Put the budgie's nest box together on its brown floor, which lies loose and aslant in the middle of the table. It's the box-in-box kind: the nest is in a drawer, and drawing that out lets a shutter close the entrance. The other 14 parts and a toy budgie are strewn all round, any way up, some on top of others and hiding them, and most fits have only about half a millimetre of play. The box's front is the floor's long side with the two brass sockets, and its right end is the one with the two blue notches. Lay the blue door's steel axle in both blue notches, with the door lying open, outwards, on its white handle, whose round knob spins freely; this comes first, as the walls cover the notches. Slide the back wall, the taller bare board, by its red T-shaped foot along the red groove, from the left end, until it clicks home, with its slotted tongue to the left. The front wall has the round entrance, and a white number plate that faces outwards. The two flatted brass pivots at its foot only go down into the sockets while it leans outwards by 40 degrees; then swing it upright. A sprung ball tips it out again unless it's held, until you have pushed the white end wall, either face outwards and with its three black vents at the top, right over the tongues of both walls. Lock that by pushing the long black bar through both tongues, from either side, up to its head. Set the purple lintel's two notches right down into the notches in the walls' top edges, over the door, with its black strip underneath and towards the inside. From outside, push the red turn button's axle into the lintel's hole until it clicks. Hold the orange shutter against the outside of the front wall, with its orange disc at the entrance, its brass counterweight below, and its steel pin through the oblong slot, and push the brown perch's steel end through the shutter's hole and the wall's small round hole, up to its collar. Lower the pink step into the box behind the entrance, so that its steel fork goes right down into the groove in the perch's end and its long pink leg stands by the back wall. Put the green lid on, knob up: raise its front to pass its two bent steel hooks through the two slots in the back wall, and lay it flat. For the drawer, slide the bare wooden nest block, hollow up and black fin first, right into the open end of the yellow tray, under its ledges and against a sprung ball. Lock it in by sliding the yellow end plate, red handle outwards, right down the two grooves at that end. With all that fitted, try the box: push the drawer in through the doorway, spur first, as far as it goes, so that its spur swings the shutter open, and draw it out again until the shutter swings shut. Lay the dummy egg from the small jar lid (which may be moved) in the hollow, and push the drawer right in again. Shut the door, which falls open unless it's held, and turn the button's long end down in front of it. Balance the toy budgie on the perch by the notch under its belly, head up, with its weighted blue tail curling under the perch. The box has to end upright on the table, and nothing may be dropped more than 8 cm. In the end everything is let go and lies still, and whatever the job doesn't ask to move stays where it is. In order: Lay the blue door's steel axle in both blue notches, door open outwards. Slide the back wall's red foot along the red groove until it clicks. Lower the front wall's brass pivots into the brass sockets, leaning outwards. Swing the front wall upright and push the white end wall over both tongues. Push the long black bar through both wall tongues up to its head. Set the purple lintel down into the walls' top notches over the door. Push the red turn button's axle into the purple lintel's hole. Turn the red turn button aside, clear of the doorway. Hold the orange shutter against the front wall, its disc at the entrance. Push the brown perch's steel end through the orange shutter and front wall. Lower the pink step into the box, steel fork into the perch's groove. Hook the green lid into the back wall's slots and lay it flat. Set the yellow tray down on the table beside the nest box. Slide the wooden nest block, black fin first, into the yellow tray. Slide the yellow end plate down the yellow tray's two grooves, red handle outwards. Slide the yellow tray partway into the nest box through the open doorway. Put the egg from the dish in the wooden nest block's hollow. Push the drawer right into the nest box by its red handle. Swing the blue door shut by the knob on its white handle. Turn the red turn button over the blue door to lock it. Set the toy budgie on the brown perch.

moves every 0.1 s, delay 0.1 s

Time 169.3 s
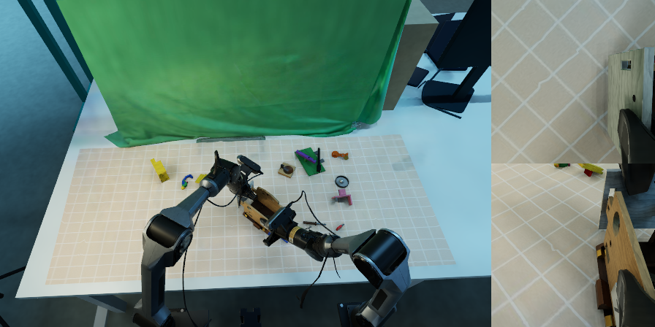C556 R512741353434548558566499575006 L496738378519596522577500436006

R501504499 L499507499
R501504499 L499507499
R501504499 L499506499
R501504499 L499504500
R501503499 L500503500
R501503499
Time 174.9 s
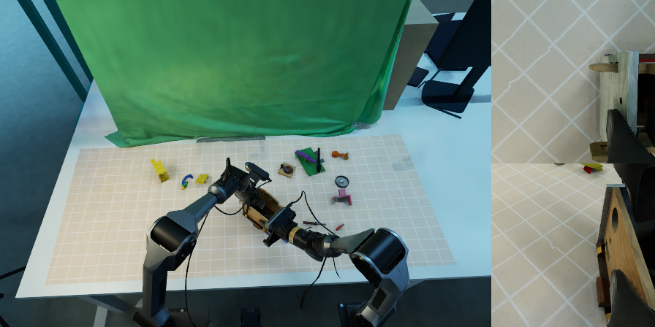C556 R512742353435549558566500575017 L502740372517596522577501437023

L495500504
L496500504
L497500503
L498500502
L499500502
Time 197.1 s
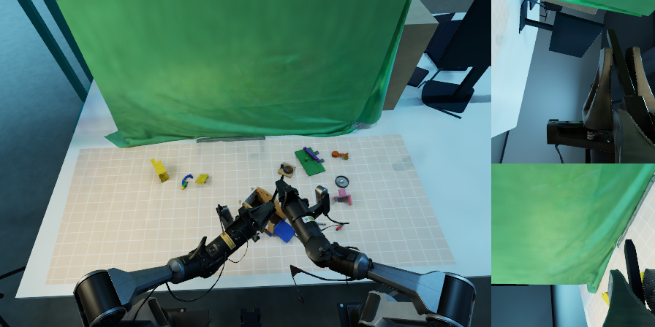C556 R523687357466523591523596485019 L517687339577493564477404516014

R509493478
R511490476501500500500
R506478484503499501500
R500467493504497501500
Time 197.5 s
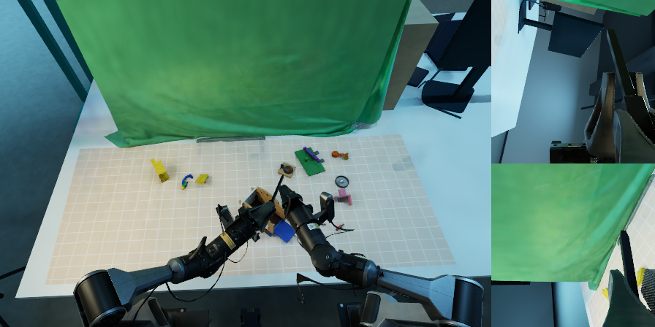C556 R525684351466522591523596485019 L517687339577492564477404516014

R497467498504496501500
R490464504505493502500
R484464508505490502500
R480463511506488502500
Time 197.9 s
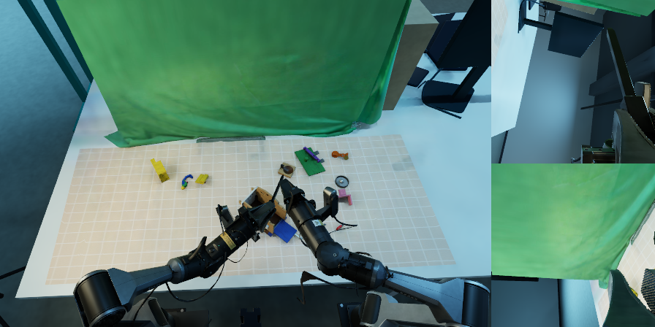C556 R524674351463517591521597490019 L517687339577492564477404516014

R476467515507486500500 L497505503503499504490
R473472520507484498500 L495510506505498508490
R472481523506483495500 L490516510509497513490
R473489524505482492500 L487522512512496517490
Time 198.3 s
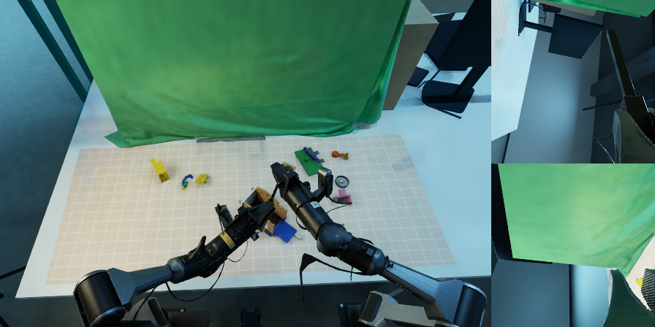C556 R518663357451511587520598499019 L516688340576493565479403513014

R478502525502482491500 L484527512513496520490
R481512526500482490500 L483530512514496522490
R486522525497483489500 L483531512514497522490
R489529524495483488500 L483530511514497523490
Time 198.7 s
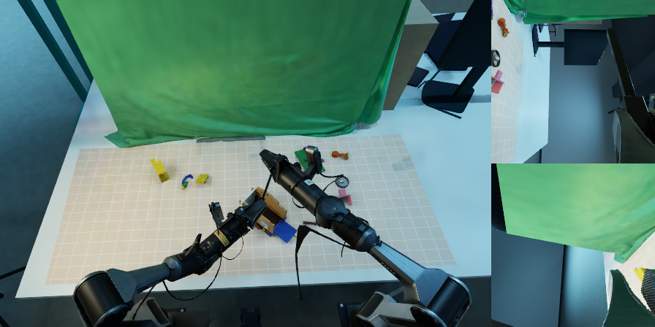C556 R511664367438515577528596505019 L510694344573498568498400500014

R493523515496488492500 L488522507510499517490
R497526512494489492500 L489520506509499515490
R500530513494489493500 L488522506508499516490
R502530514493489493500 L487523505508499516490
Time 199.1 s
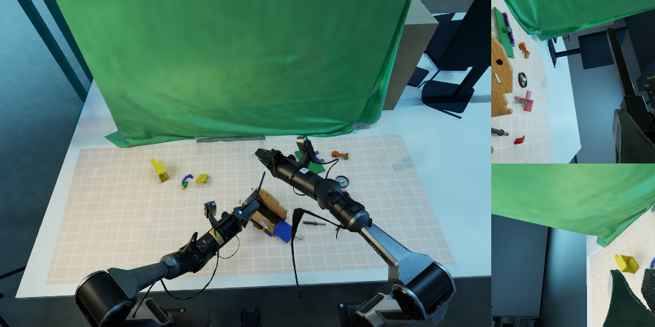C556 R509674374431525568538593504019 L506700347572504570516402489014

R502535512492489493500 L487523505508499516490
R503536510491489494500 L486524505508499517490
R505539510491488494500 L486524505508500517490
R506541508491488495500 L485524504508500517490
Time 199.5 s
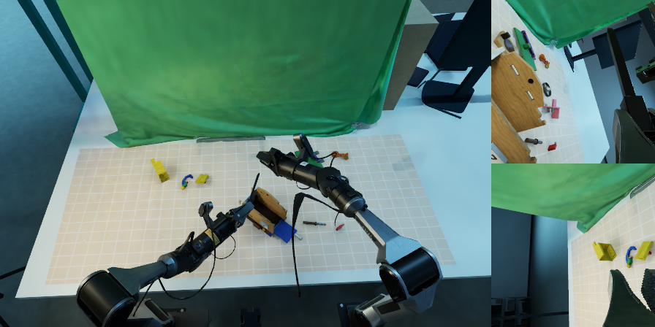C556 R510684379428535559543590499019 L502705348570508571530406482014

R507541506491488496500 L485524503508500517490
R507540505491489497500 L485524502508500517490
R508539503490489499500 L485523502508501517490
R508539502490490501500 L485523501508501517490
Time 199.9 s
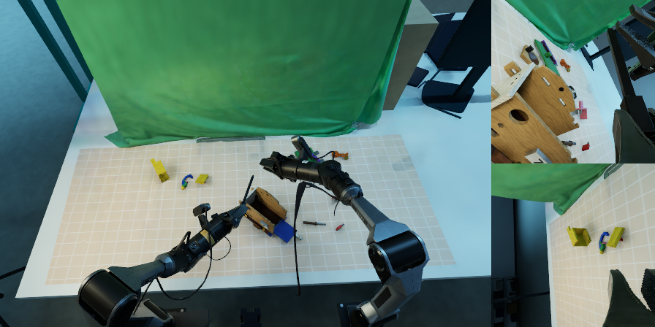C556 R513701383424547545550586494019 L496711350567515573547416474014

R508539501490490501500 L485523501507502517490
R504524499494493502500 L489518500505501512490
R504523498494493503500 L488519499505502513490
R504527497494492504500 L486522499506502516490
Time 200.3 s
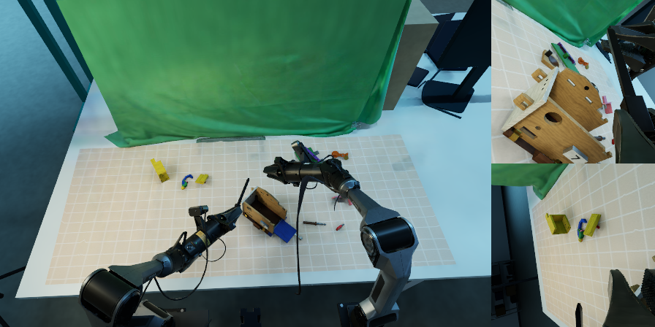C556 R516714384422552534552585490019 L492716350565519573558425468014

R504528497493492504500 L485522499506502516490
R504532497493493504500 L484525497506503518490
R502533496494493505500 L481528496507503520490
R501524496496495505500 L485524496505503516490
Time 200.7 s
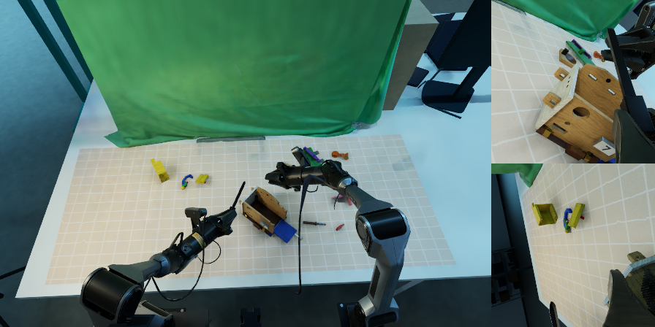C556 R517726384419553524551585486019 L487721350563525574569439462014

R500525495496496504500 L484525495506504518490
R498528494496496504500 L482527494506505520490
R496529493496497503500 L480529492507506522490
R495526492497497503500 L481530491506507521490
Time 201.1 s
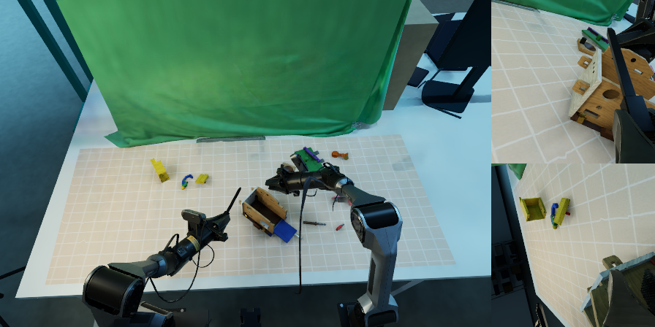C556 R518737384417552519550585484019 L481728349560532573578456455014

R496513494498498503500 L482528490506507520490
R496503495 L484527490506508520490
R497498495 L490519492504506514490
R497496495 L491518492503506512490
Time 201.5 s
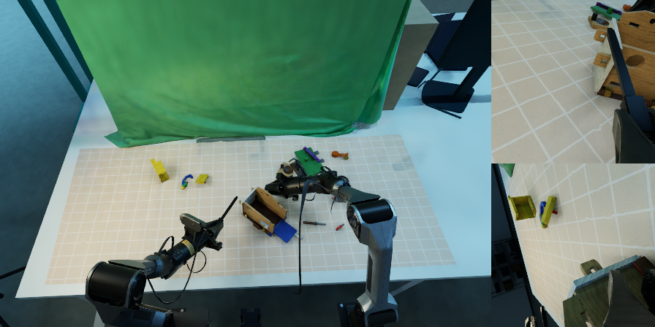C556 R517742383417552518550585483019 L476735347558540571582477447014

R497496495 L492518492502506512490
R497497495 L491518492502505512490
R498497496 L494518493502506511490
R499498498 L495518494502505510490
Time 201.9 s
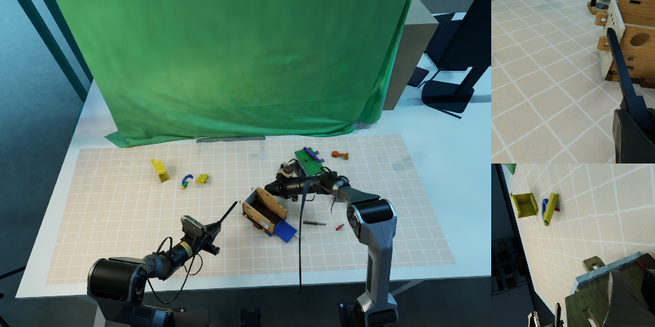C556 R517742382416551517549586483019 L474739346557543570580489442014

R500498499 L496515495501505509490
L500511497501504507490
L503510499500503505490
L504510502500502504490
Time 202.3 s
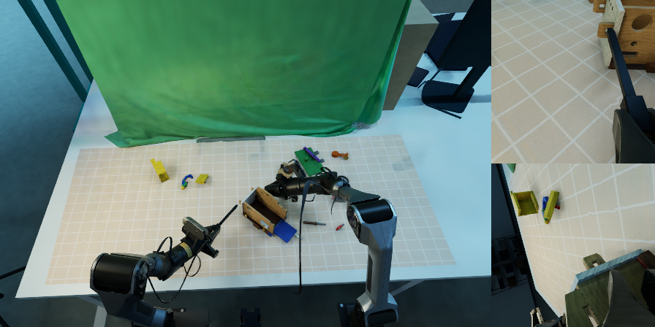C556 R517742382415551516548586483019 L473742345556546568578497438014

L503508502500501503490
L501505502
L500503502
L499502501
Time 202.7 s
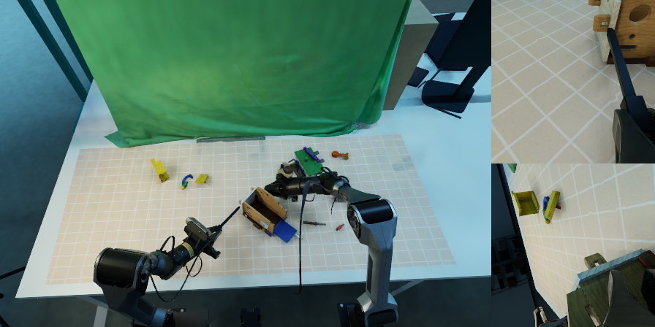C556 R517742382415551516548586483019 L474744345556548568577499436014

L499502501
L499503501
L499502501
hold
hold
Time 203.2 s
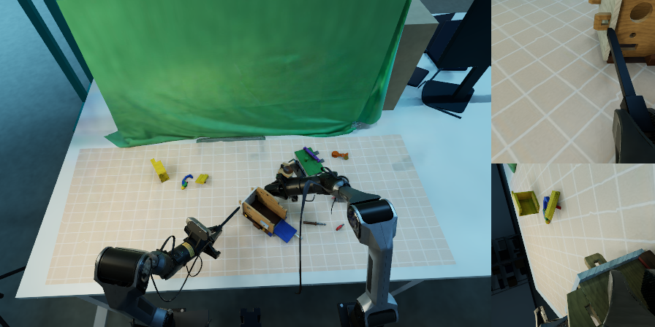C556 R517742382415551516548586483019 L474744345556548567577499436014

hold
hold
R495503500500500499481 L500501502
R491505499500501499481 L501501504500500498490
R491505500500501499494 L501501504
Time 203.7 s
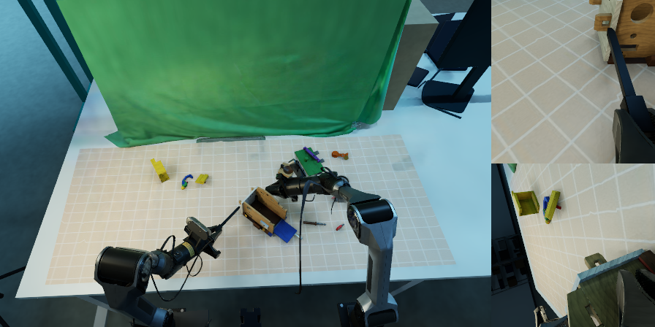C556 R517742382415551516548586483006 L474744346556548567577499436014

R492506501 L502500504
R494507502 L503499503
R494508502 L504499502
R495509502 L503499502
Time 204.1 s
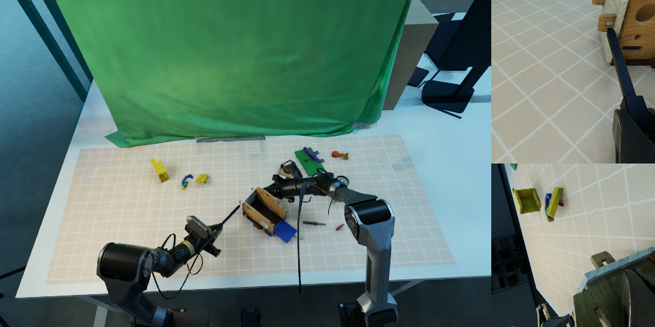C556 R514742381415550516548586483000 L475745347557547568577498437014

R495508501 L503499501
R496508499 L502500500
R498507499
R500507500
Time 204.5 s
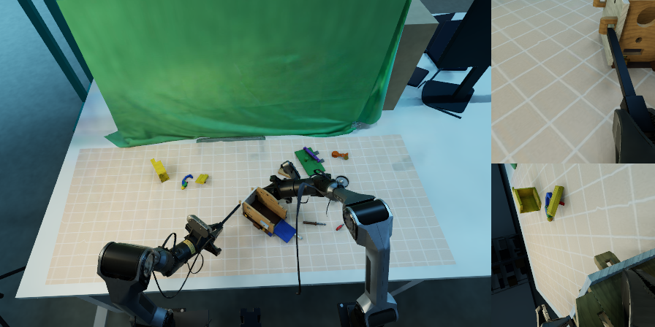C556 R511742380415550516548586484000 L475745348557547568577498437014

R501506502
R501505502
R501505502
R501505502
R501505502
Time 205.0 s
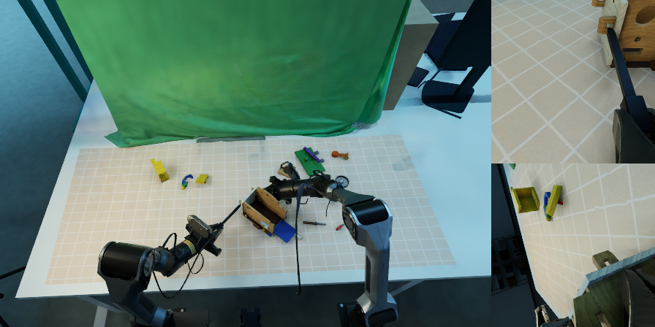C556 R511743380415551516548586483000 L475745348557547568577498436014

R501504501
R500503500
hold
hold
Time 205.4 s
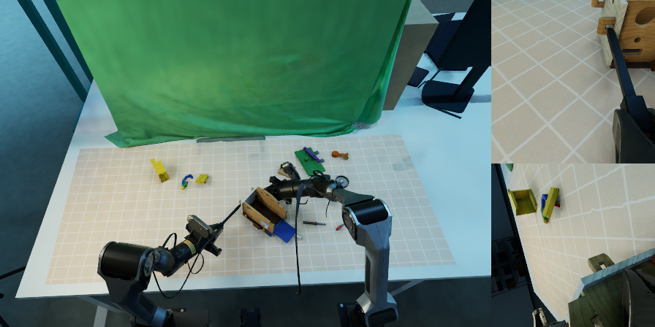C556 R511744380416551517549586483000 L475745348557547568577498436014

hold
L500499499
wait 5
L501499500500499499490
L502500501
L502500502
L503500503
L503500504
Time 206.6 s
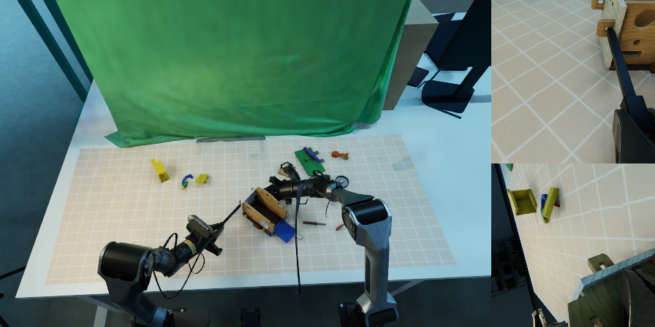C556 R511744380416551517549586483000 L476744348557546568577498437014

L504500505
L504501505
L504501506
L503501505
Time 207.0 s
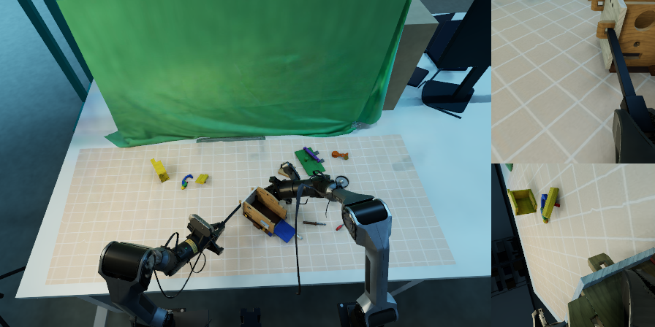C556 R511744380416551517549586483000 L477744348557546568578498437014

L502500504
L502500503
L501500503
L501500503
L501500502
L501500502
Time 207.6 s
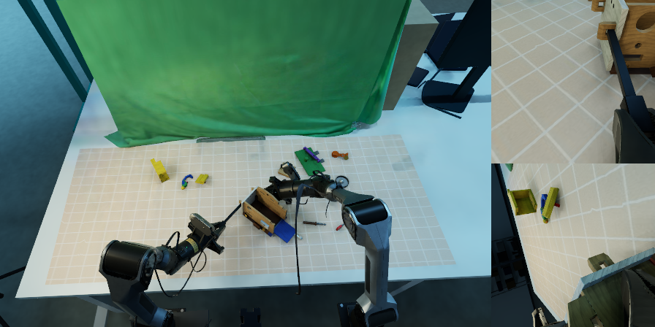C556 R511744380416551517549586483000 L477744349557547568578498437014

hold
hold
hold
hold
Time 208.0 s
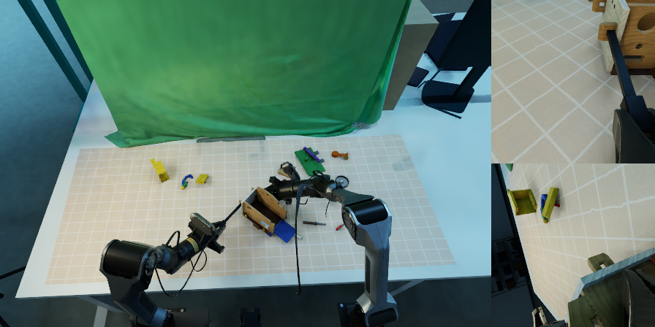C556 R511744380416551517549586483000 L477744350557547568578498437014

L505500505
L510499510
L513499515
L514499516499500501490
L515499516
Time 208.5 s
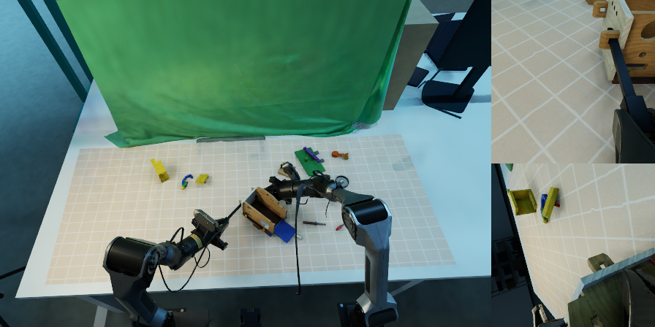C556 R511744380416551517549586483000 L480744353557547568577498437014

L515499516
L513499515
L512499514
L509500510
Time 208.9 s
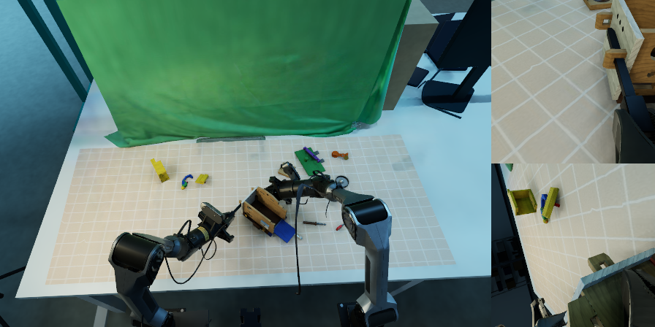C556 R511744380416551517549586483000 L485744358557547567577498437014

L506500507
L504500505
L503500504
L504500504
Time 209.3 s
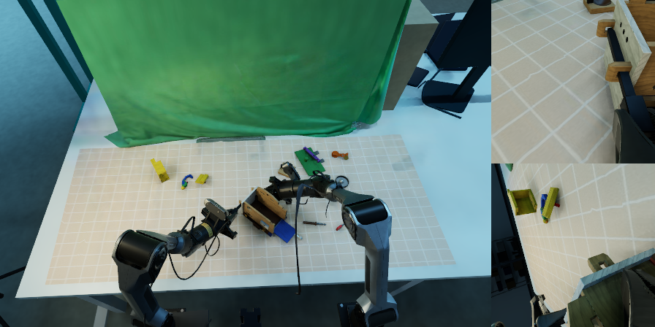C556 R511744380416551517549586483000 L487744361557547567577498436014

L504500505
L505500506
L505500506
L504500505
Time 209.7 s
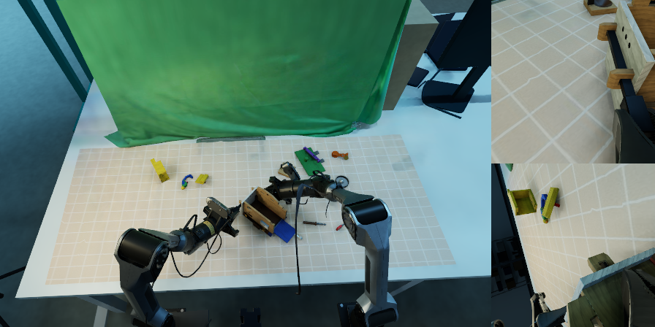C556 R511744380416551517549586483000 L489744363557548567577498437014

L504500505
L505500506
L504500505
L503500503
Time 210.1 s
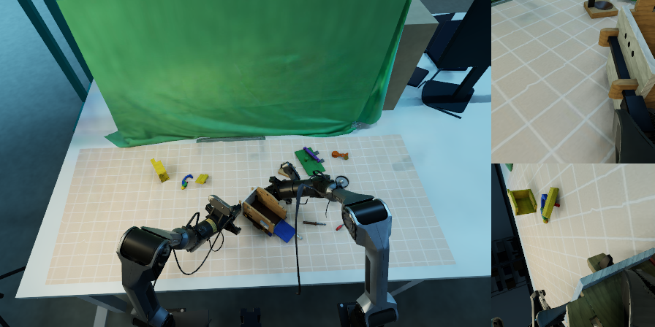C556 R511744380416551517549586483000 L490744365557548567577498436014

L501499502
L501500501
hold
L501500501500500500519
L501500501500500500519
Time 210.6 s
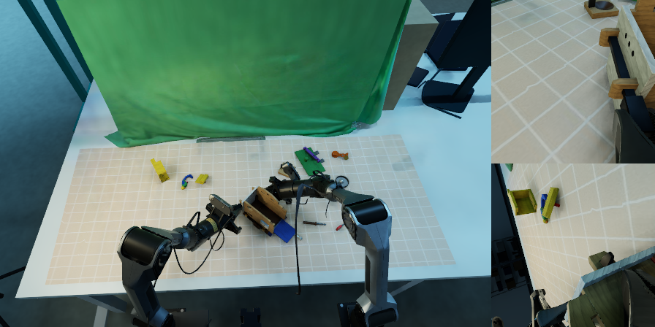C556 R511744380416551517549586483000 L491744365557548567577498437015

L500500500500500500514
L499502499
L498502498
L498502498
L498502498
L499502498
L499502498
L499502499
L499501499
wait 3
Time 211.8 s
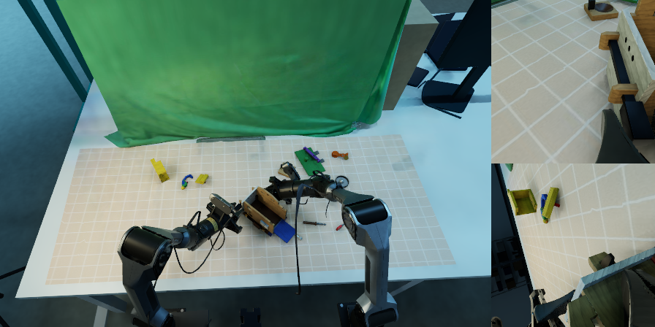C556 R511744380416551517549586483000 L491744366557547567577498437031

hold
R507499505 L495495495
R513498509 L490489490500499500500
R520495514501501501500 L487485487
R525491518 L486484486501499500500
R529488521503499500500 L485485490501498501500
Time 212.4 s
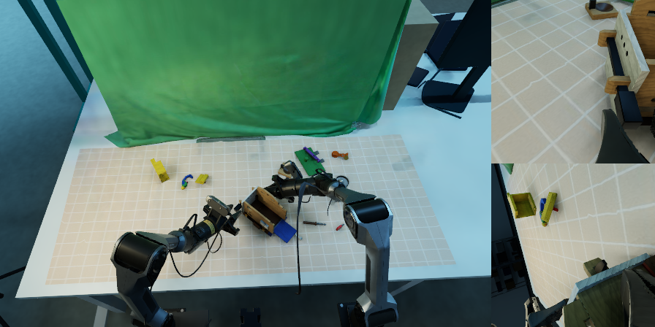C556 R515744383416551518549586483000 L488741362556548568578497438031

R531486522505497499500 L484485494501497502500
R534487522509494495500 L479483503501494505500
R536488521513492491500 L473481509501491507500
R535490519514491489500 L467480514500488508500
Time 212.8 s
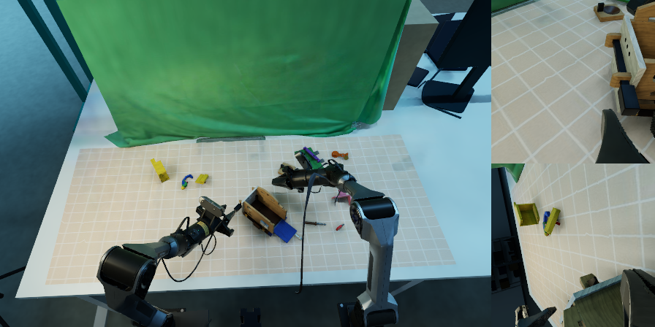C556 R524740391417552519551585491000 L482737360551549571581500442031

R533492516514490488500 L464477518500486509500
R527495511512491490500 L469478518500488507500
R526496510512492490500 L468476515499487507500
R528497511512492489500 L466474514498486507500
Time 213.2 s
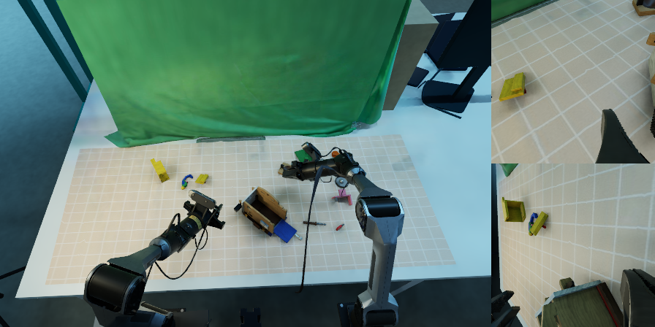C556 R532738396420557520559580507000 L473732363537555575588506452031

R526497511511493490500 L469476512498487506500
R528496511511492488500 L468474508497487505500
R531496512512492487500 L466472505496486505500
R526497510510493489500 L472475504496488503500
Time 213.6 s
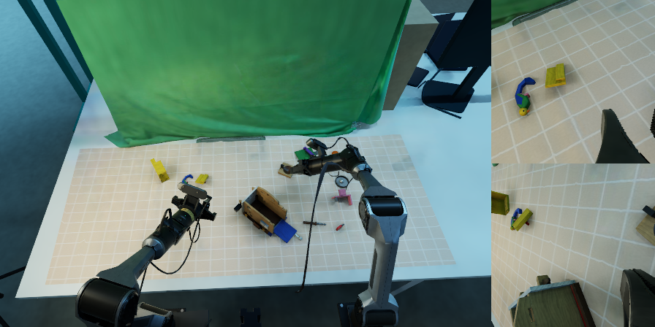C556 R541737400426564521567570524000 L461725366520561577594511467031

R530497511511493487500 L472473499494488502500
R533497512511492485500 L472470494493488502500
R527497509509494488500 L478475494495491501500
R530497510510494487500 L480473489494491500500
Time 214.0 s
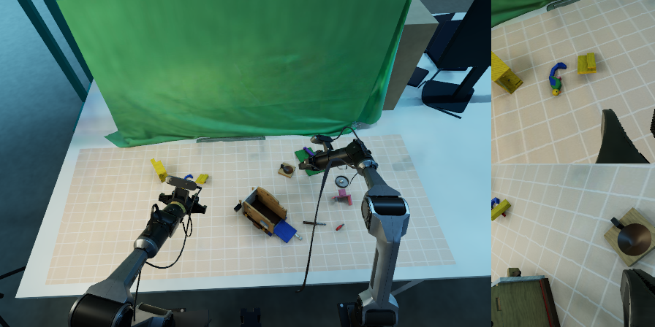C556 R548737403432569523572559536000 L453718365509566574597512477031

R534497511511493485500 L479471485492491499500
R528497510509494488500 L484475488494493499500
R532497511509494487500 L487474482493495498500
R534498512509494485500 L489472477491495498500
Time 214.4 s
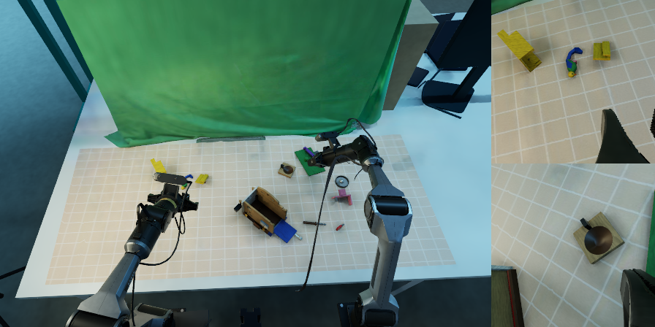C556 R557736407440576527576542549000 L446710360502573568599509487031

R529498510507495487500 L491476481493496498500
R531497511508495486500 L494477479493497497500
R531498511508495487500 L496479479494499497500
R529498511507495487500 L497479481495499497500
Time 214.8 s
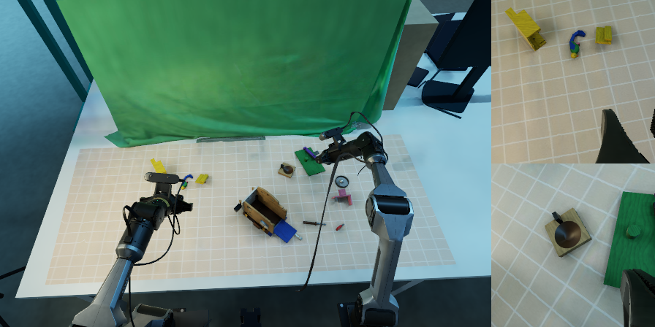C556 R565736411449580531577527557000 L444704353501580561600505492031

R527500510506496488500 L499481483496500498500
R524500510505497489500 L499484486497500498500
R521500509505497491500 L499486488498501498500
R518500508504498492500 L499487491
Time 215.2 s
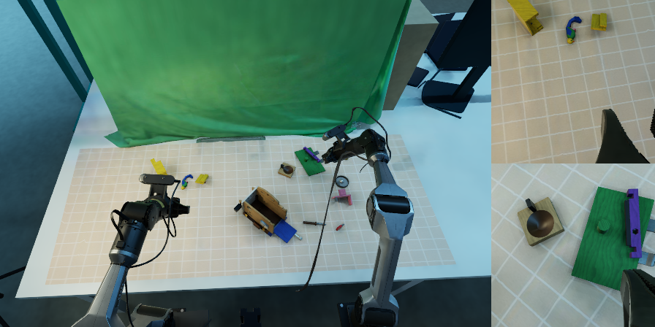C556 R572737414457584533576514563000 L444700347503583555600501492031

R514502507503499494500 L500489495
R510503507503499495500 L500491498
R508504508503499496500 L500493500
R507504509503499496500 L500493501
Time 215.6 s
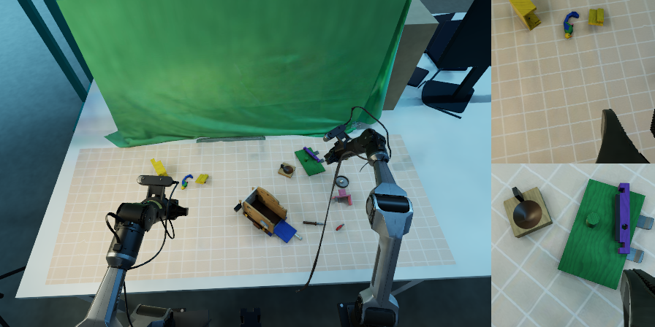C556 R574738415460585533575510565000 L444698345504584554600500492031

R507502509503500496500 L500493501
R506500508503501497500 L500493501
R505497506503501498500 L500495501
R504496506503501498500 L500497501
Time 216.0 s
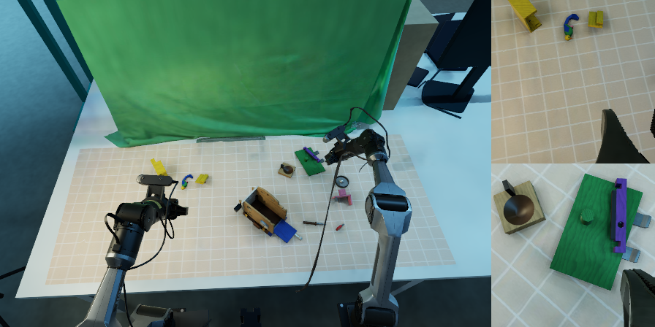C556 R575741416461586533574508567000 L444698345504583555600500492031

R504496505502501498500
R504496505
R503497504
R502498503
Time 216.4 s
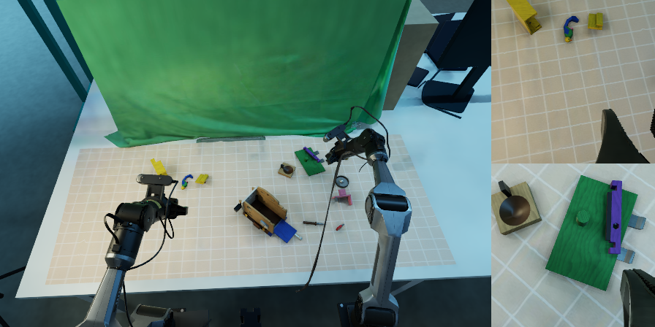C556 R576740417462586535574505567000 L444697345505583556600500491031

R501500501
hold
hold
hold
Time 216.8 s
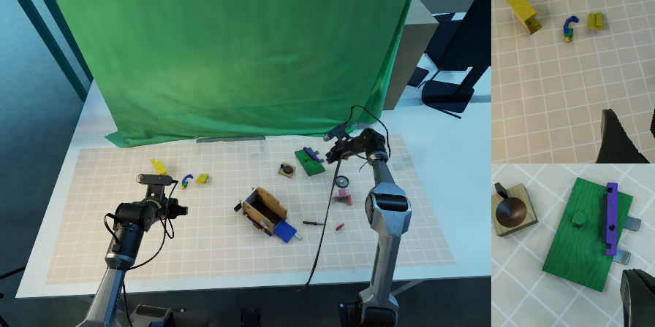C556 R576740417463586536575505566000 L444697345505583556600500491031

hold
R508499501500503498532
R517498503501507496532
R529500506502512492522
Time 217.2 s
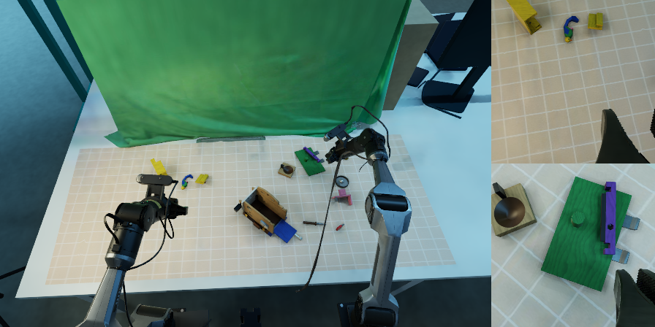C556 R577740418464586536576504565019 L444697345505583556600500491031

R539501508503515489500
R547501508505517487500
R551500508506518486500
R538499506505514489500
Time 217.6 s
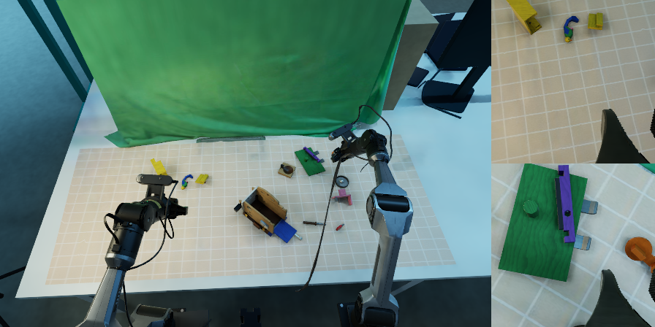C556 R587742421481588543584492553032 L444697345505583556600500491031

R538496506507513489500
R541494507509513488500
R534494506508511491500
R538491507510511490500
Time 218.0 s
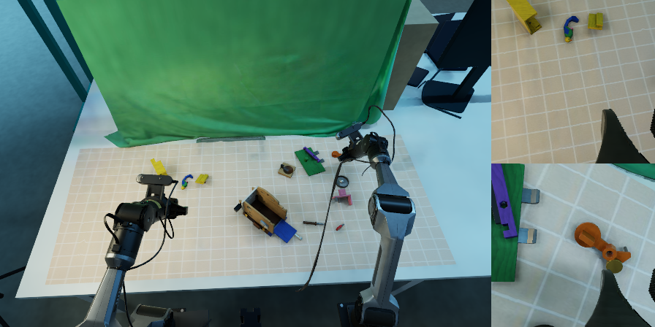C556 R599742423499586551589478540032 L444697345505583556600500491031

R541488508512512488500
R543483510517511486500
R542480511520509486500
R532477512523504489500
